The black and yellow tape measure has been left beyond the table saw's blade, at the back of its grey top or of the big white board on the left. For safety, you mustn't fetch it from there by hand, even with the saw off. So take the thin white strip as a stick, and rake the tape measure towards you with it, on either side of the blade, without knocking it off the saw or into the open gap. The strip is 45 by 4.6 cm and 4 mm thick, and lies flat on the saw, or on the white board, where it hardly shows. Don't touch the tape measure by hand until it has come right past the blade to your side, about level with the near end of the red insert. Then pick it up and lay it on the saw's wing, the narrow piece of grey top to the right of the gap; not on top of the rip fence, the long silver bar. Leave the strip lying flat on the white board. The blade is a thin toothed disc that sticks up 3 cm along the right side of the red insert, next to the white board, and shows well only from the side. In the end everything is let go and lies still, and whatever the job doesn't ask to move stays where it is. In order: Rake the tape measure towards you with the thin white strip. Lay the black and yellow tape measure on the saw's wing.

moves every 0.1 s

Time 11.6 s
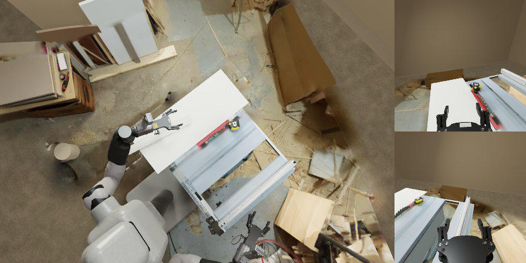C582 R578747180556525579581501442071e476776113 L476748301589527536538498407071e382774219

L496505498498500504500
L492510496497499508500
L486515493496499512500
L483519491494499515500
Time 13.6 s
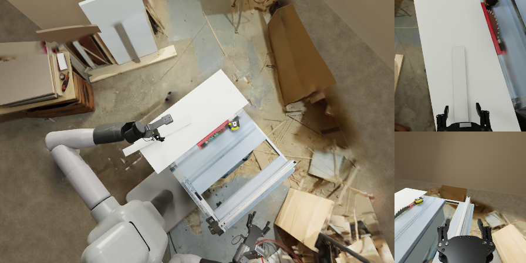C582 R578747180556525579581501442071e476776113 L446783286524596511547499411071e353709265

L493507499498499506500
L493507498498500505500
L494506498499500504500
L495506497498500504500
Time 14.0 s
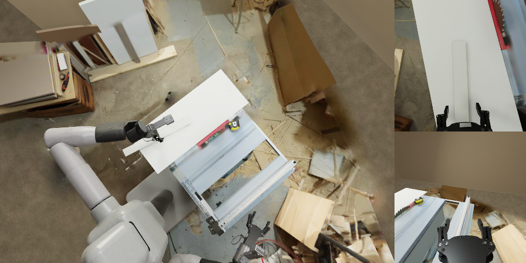C582 R578747180556525579581501442071e476776113 L444785285518598509547500412071e356703267

L495506498498500504500
L495505499499500504500
L497503499
hold
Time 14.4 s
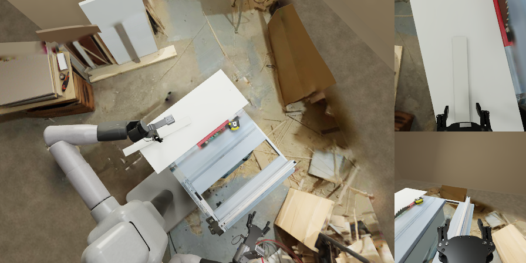C582 R578747180556525579581501442071e476776113 L443787285514599508547501412071e359698269

hold
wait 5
L502510501498500504500
L504518503496500507500
L500515505498501507500
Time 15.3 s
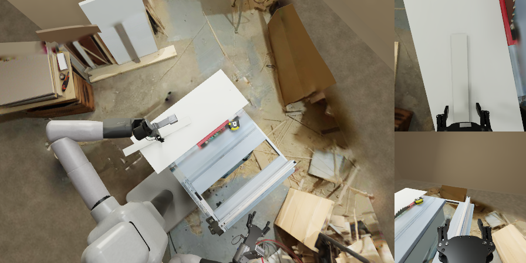C582 R578747180556525579581501442071e476776113 L444791285509600504547499412071e367690272

L499512503499501503500
L500512501
L500511501
L501509500
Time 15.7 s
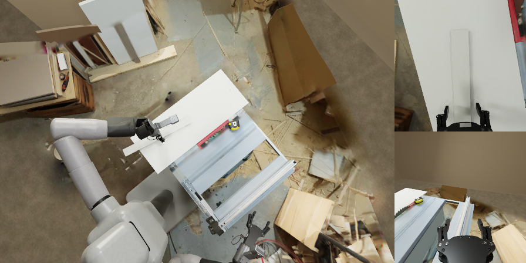C582 R578747180556525579581501442071e476776113 L444796286507600503547499412071e371689274

L501507501500500501500
L501504501
L501504501
L501505500e499508501
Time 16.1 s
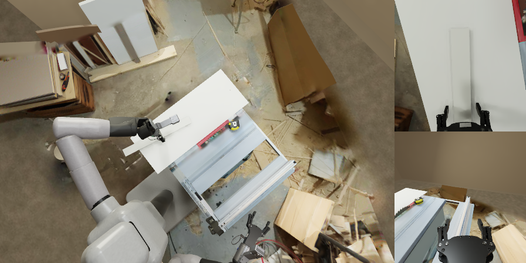C582 R578747180556525579581501442071e476776113 L444798286506600503547500412071e373689275

L501505501e498509501
L500505500
L500503501
hold
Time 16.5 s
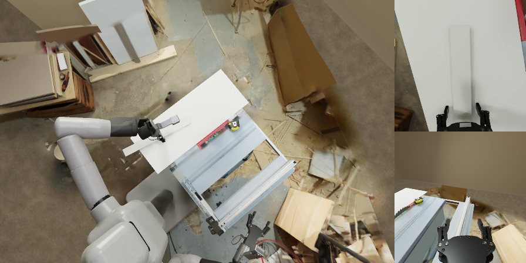C582 R578747180556525579581501442071e476776113 L444799286506600503547499412071e373691275

hold
hold
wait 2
L500500500501500500460
L500500500501500500460
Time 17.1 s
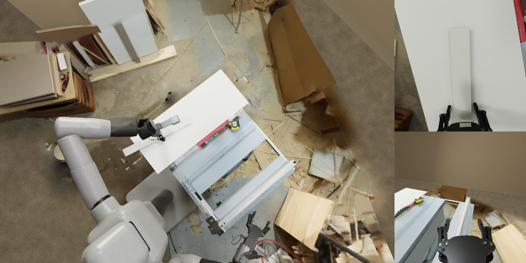C582 R578747180556525579581501442071e476776113 L445799286507600503547500412052e373691275

L499501500500500500460
L498501500500500501460
L498501500500500501460
L498501500500500501460
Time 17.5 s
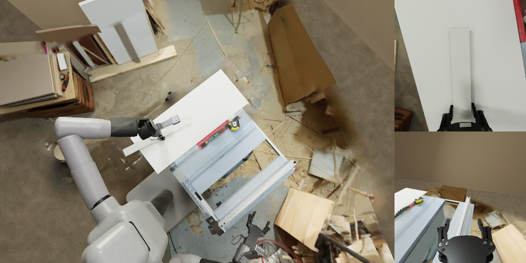C582 R578747180556525579581501442071e476776113 L445799286507600504547500412046e373691275

L498501500
L498501500
L498501499
L498501499
L498501499
L498501499
L498501499
L498501499
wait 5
L499489501500500499490
L499476503501500498490
L507460512504499491490
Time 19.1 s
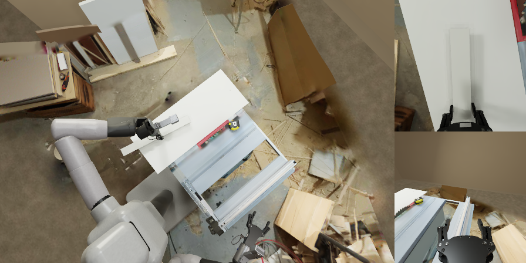C582 R578747180556525579581501442071e476776113 L443793287508600505547501412046e368693273

L510451520506498486490
L513450524508497483490
L515452526509497481490
L516455525509497481490
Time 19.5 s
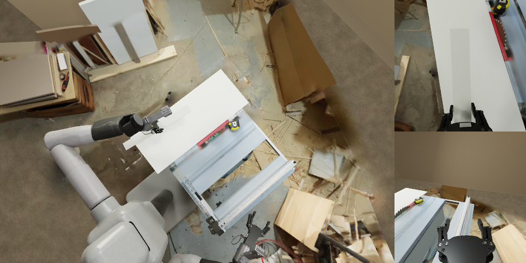C582 R578747180556525579581501442071e476776113 L447775297528595517549501413046e353709264

L516457524509496481490
L518459522509496482490
L519460521509496483490e494515490
L520462520510496483490e495506493
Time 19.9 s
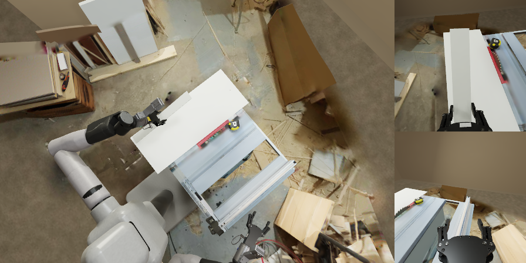C582 R578747180556525579581501442071e476776113 L454759306548582531554500416046e349720259

L520466519510496484490
L522470516510496485490
L525469515511495485490
L529472512511496485490
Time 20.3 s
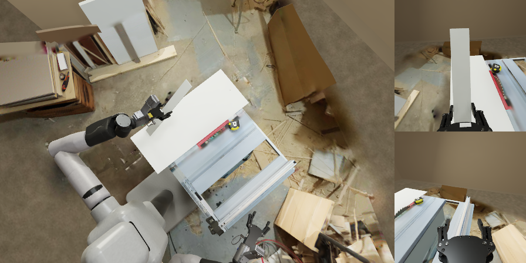C582 R578747180556525579581501442071e476776113 L463746314562563547560500420046e349720259

L531474511511496486490
L533479507510496488490
L533482504510496490490
L525488502508498494490
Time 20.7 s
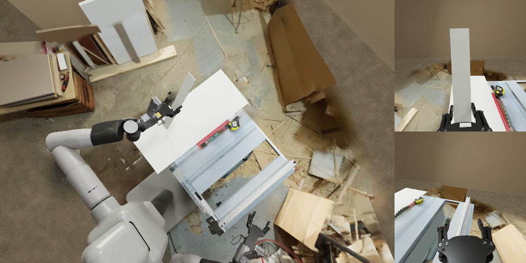C582 R578747180556525579581501442071e476776113 L476738318568544559566500425046e354708265

L526491500508499495490
L532489501509497493490
L532493499510498494490
L534496496509499496490
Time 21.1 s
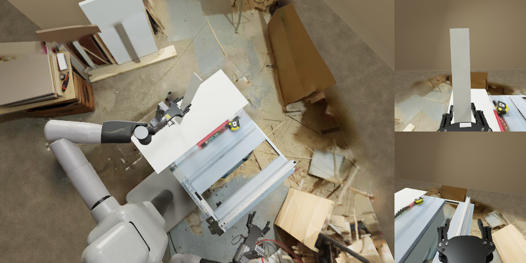C582 R578747180556525579581501442071e476776113 L488733318569528567569502428046e368688272

L536496494508498496490
L538493492509499495490e551495515
L524498494505500497490e525510510
L523499494504499497490
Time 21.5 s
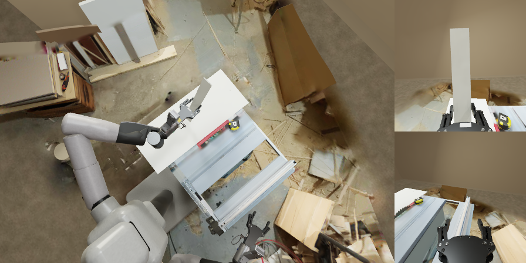C582 R578747180556525579581501442071e476776113 L500731317568518571572505430046e385685278

L530494494506498496490
L539492490508500496490e531535511
L523497494504500497490
L520501495501499497490
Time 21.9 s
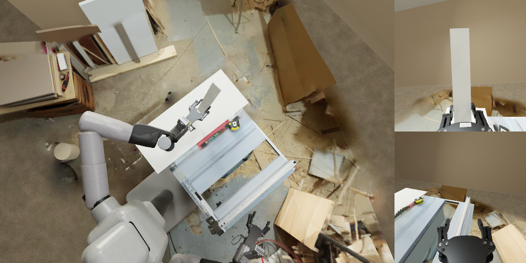C582 R578747180556525579581501442071e476776113 L511728314568508573572509432046e395694281

L525493493504503497490
L515499496501503498490
L503501500
L501497500
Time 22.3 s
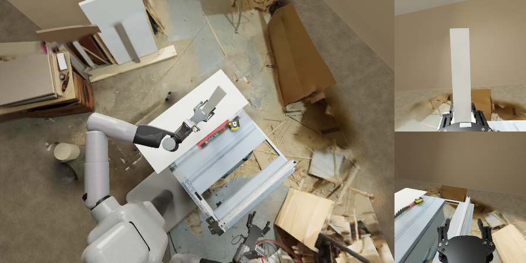C582 R578747180556525579581501442071e476776113 L516728313570506571571509430046e396703282

L501497500
L501497500
L501497500
L501496500
L501496500
L501496500
L501497500
L501497500
L501497500
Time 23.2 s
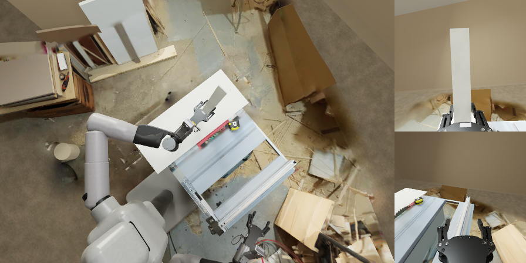C582 R578747180556525579581501442071e476776113 L516728313570505571571509430046e396703282

L501498500
hold
hold
L500498500
L500498500
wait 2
L499497501e499500500
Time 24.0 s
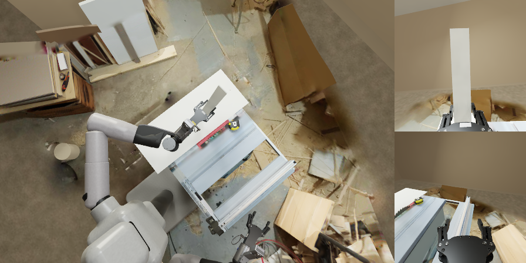C582 R578747180556525579581501442071e476776113 L516727313570505571571509430046e396703282

L496492504503500500490e495497500
L492486509505500501490e490491499
L487481514507500502490e485486498
L482475518509500502490e479483497
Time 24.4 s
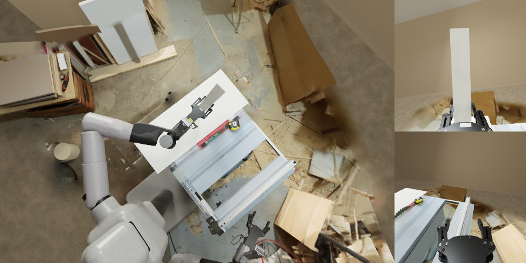C582 R578747180556525579581501442071e476776113 L513722317570501571570516430046e391700281

L476472520511500503490e474482495
L471471522511499503490e469482493
L466472523510498503490e466484490
L463473522509498503490e463488488
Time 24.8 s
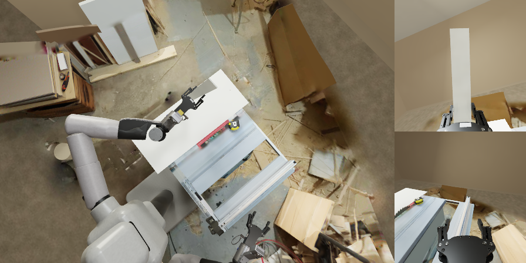C582 R578747180556525579581501442071e476776113 L501711325570494571569530434046e379694278

L461477521507498502490e460494486
L461482517505499501490e460501484
L463488512503499501490e462508483
L467492507501500500490e465515483
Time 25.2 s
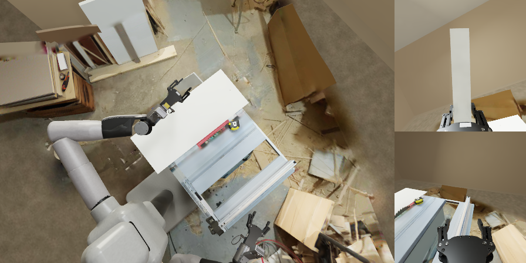C582 R578747180556525579581501442071e476776113 L486706331570492571568536437046e364695272

L475497500499502498490e470521484
L484501494498504497490e476526486
L493503487497506497490e482530488
L501505481496507496490e489531491
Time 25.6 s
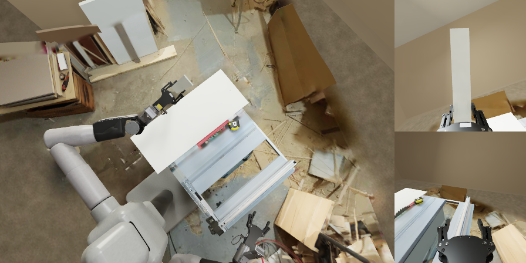C582 R578747180556525579581501442071e476776113 L481707327575492566565533431046e355706266

L510505475496508495490e495532494
L520500466496511494490e501535497
L525494462497513494490e505533499
L523493465498511494490e508527500
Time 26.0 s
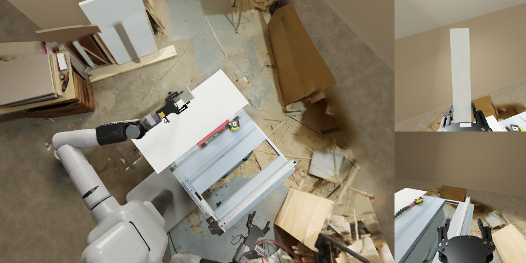C582 R578747180556525579581501442071e476776113 L488708315583490555555526421046e355717265

L521494469499510495490e509521501
L519494472499509497490e509517502
L514494479499506498490e507512501
L508495486500504498490e505507501
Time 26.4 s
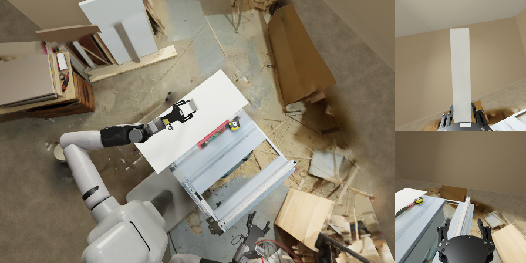C582 R578747180556525579581501442071e476776113 L495706305588487546547523415046e358724265

L504497494e502503500
hold
hold
hold
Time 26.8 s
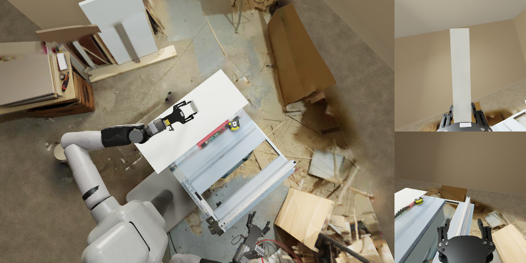C582 R578747180556525579581501442071e476776113 L496706304588487545547523415046e359726266

hold
L511503498500498499490
L522505496501497499490
L531505493500497498490
L534504494500496498490
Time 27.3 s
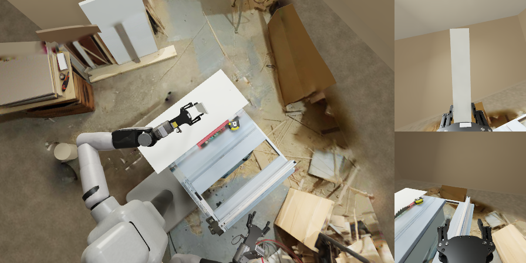C582 R578747180556525579581501442071e476776113 L505709303586486549551524418046e370737266

L535505492500497498490
L535504492500496498490
L535506493500496498490
L534506492501497498490
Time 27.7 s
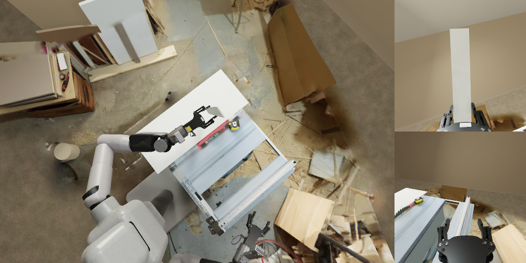C582 R578747180556525579581501442071e476776113 L518711300582483554557524421046e388748266

L534507494501496499490
L535507494500496499490
L534507493500496499490
L534507493501496499490
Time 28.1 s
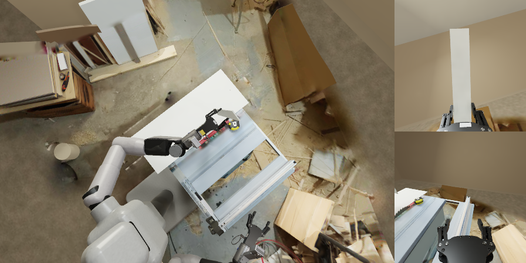C582 R578747180556525579581501442071e476776113 L532715298579481559562524425046e405752263

L536507493501496499490
L534507493501496499490
L534507493501496499490
L535508493500496499490
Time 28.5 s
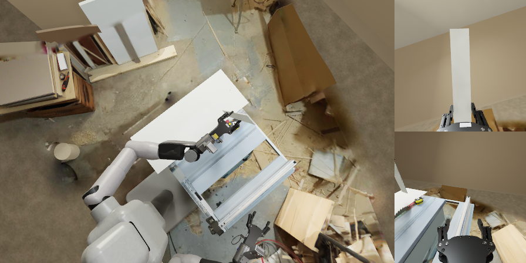C582 R578747180556525579581501442071e476776113 L546718296574479563567525430046e420753258

L534507493500496499490
L533507494501495499490
L533507494501495499490
L531507493501496500490
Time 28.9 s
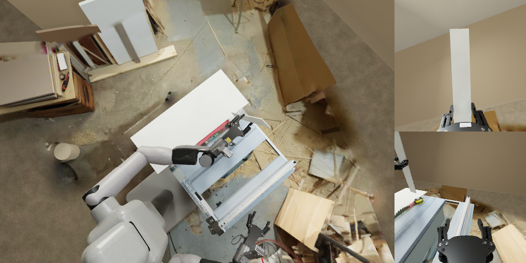C582 R578747180556525579581501442071e476776113 L559721294570478568572525435046e435751251

L520504496
L516504498500498500490
L515504499501498499490
L515504496501498499490
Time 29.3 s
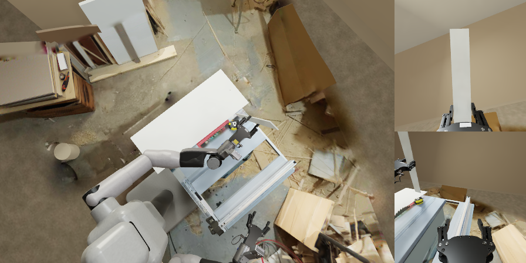C582 R578747180556525579581501442071e476776113 L566723293568477570573525437046e443748247

L511504498
L510502498e511488499
L508502499500499500490e509488501
L506499498
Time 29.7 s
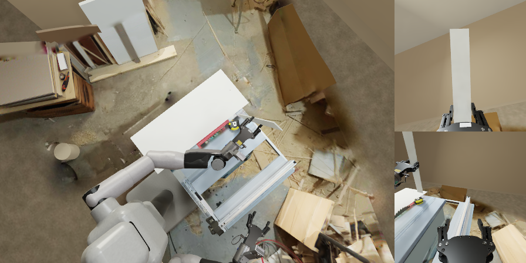C582 R578747180556525579581501442071e476776113 L570724292567477571574525438046e447744246

L506501498501499500490
L506502499
L506501499500498499490
L504500499
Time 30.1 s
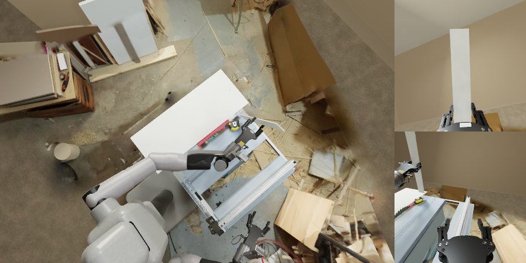C582 R578747180556525579581501442071e476776113 L572725291565476572576525439046e450742243

Le502494504
Le499495506
L499497502
L499499502
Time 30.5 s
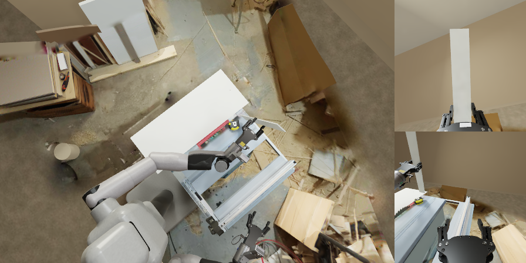C582 R578747180556525579581501442071e476776113 L573725291565476572576525439046e451741244

L499500502
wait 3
L499507501
L499514502
L499526501501498501490
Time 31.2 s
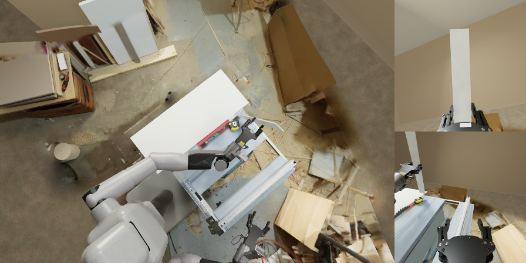C582 R578747180556525579581501442071e476776113 L572728292565475572576525440046e451742243

L499532499
L492527490
L484517483499499500490
L480508478e482513511
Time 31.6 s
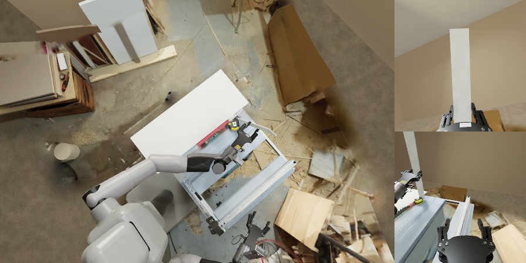C582 R578747180556525579581501442071e476776113 L568737288563475574578524442046e448746242

L478504476498500500490e481512513
L478501475
L478502475498501500490
L478502476
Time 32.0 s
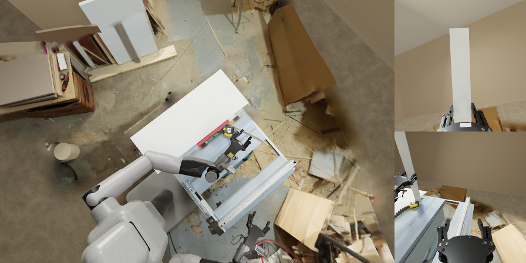C582 R578747180556525579581501442071e476776113 L559737278563477574578524441046e441751245

L478501476498500500490
L479502478
L482502481e485516492
L486502485499500500490e487516490
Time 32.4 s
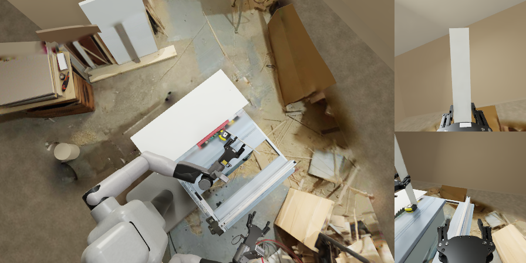C582 R578747180556525579581501442071e476776113 L552736270563477574578523441046e436756244

L491504492
L493501493
L492500493499500500490
L492501493e492510491
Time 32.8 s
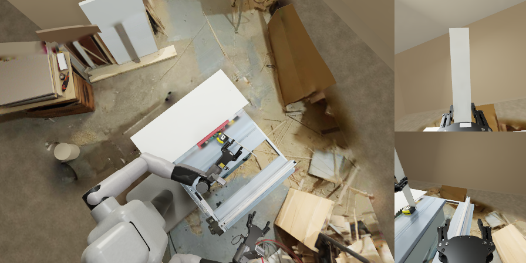C582 R578747180556525579581501442071e476776113 L549736266563478575578522441046e433758243

L494502494e492511489
L495504495
L495501495
L495500495499500500490
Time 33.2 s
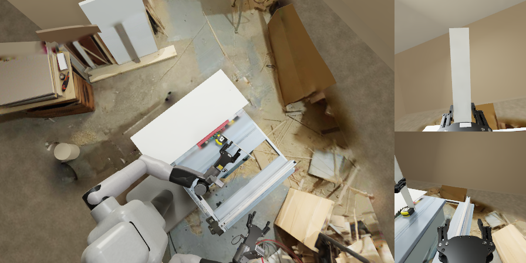C582 R578747180556525579581501442071e476776113 L547737264563479575578522441046e431761240

L495500495
L496501498e495508490
L498501499e496507491
L499504501
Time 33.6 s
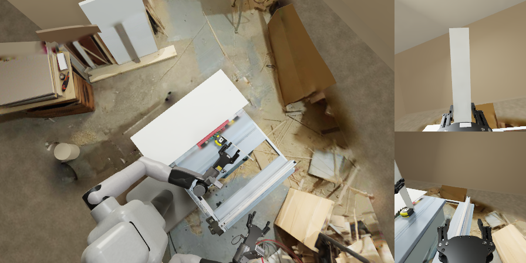C582 R578747180556525579581501442071e476776113 L546737263563479575578522441046e430763238

hold
hold
L492501497499501500490
L485500494
L478501487500501501490
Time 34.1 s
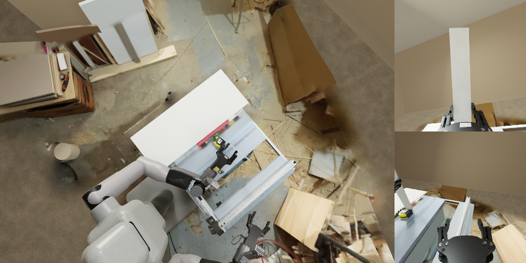C582 R578747180556525579581501442071e476776113 L542736262564479574577522440046e427765238

L474502481501502502490
L475502475e477516485
L476502473e480517476
L478505472499500501490
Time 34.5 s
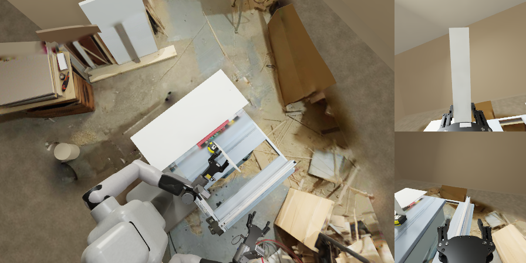C582 R578747180556525579581501442071e476776113 L532737252565479573576524440046e419770233

L478503472
L481502473500500501490
L484502477e485510474
L487501481e485510472
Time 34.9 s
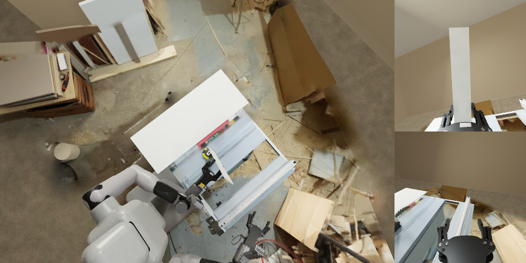C582 R578747180556525579581501442071e476776113 L525736242565478573576525440046e414773226

L492505491
L494503493
L493500491500500501490
L493500490e491504483
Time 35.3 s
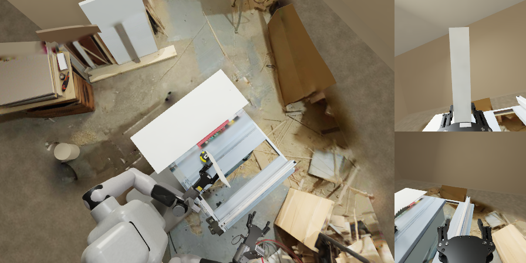C582 R578747180556525579581501442071e476776113 L522737238565479573576526440046e411774222

L494500492e491504481
L494504495
L495502495
Re500500500 L497500496e499500498
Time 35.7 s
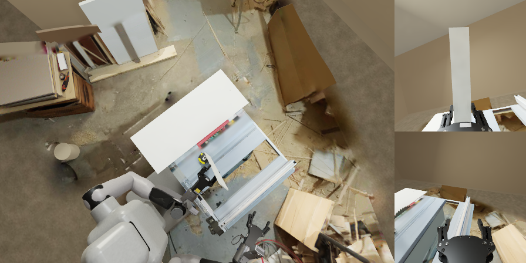C582 R578747180556525579581501442071e476776113 L520738236565480573576526440046e408775218

L497500496e498501495
Re500500500 L498499497e501500501
L497500496
L498499497
